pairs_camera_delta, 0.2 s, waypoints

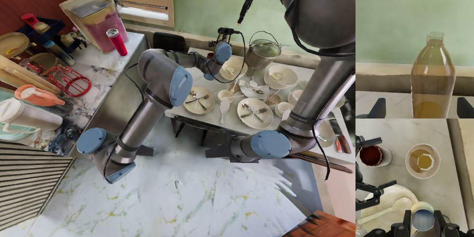R 390 -612 614, 1 38 93, 51 -80 32, 31. L 297 -547 719, 21 -71 67, 98 20 -10, 87. Camera 648, -1 -38 -92

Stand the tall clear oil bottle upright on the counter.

R: position x=+0 y=+0 z=+0 rotation rx=+0.0 ry=+0.0 rz=-0.1 grip=-14 | L: position x=+5 y=+2 z=+4 rotation rx=-0.3 ry=-0.2 rz=+0.2 grip=+1
